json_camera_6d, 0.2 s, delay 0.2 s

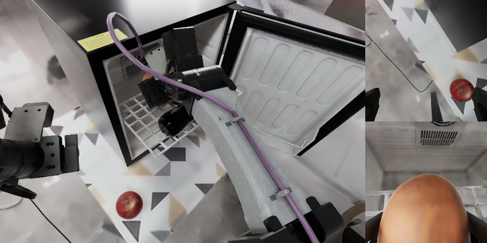R -73 -100 527, -46 -16 87, 79 -52 33, 69. L -272 72 392, -19 14 97, 97 -10 21, 90. Camera 697, 8 -60 -80
{"right": {"position": [-0.073, -0.100, 0.527], "rotation": [-0.400, -0.840, -0.367, 0.790, -0.519, 0.327], "gripper": 0.069}, "left": {"position": [-0.272, 0.072, 0.392], "rotation": [-0.123, -0.986, 0.114, 0.974, -0.098, 0.206], "gripper": 0.090}}

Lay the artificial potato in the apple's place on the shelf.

{"right": {"position": [-0.063, -0.089, 0.552], "rotation": [-0.451, -0.856, -0.254, 0.791, -0.515, 0.331], "gripper": 0.064}, "left": {"position": [-0.272, 0.072, 0.391], "rotation": [-0.123, -0.986, 0.114, 0.974, -0.098, 0.206], "gripper": 0.090}}
